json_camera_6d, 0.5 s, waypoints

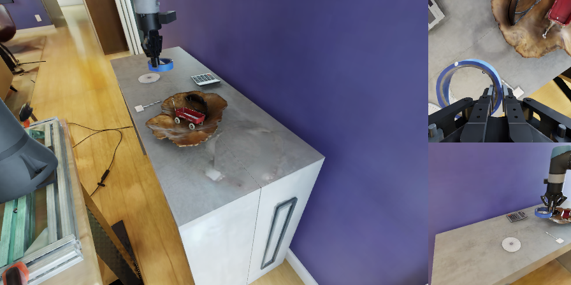R -210 -290 782, 0 80 61, -18 59 -78, 11. Camera 446, -4 -76 -65
{"arm": {"position": [-0.210, -0.290, 0.782], "rotation": [0.983, 0.111, -0.146, -0.183, 0.595, -0.783], "gripper": 0.011}}

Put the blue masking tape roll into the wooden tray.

{"arm": {"position": [-0.151, -0.135, 0.608], "rotation": [0.976, 0.202, -0.084, -0.167, 0.442, -0.881], "gripper": 0.000}}
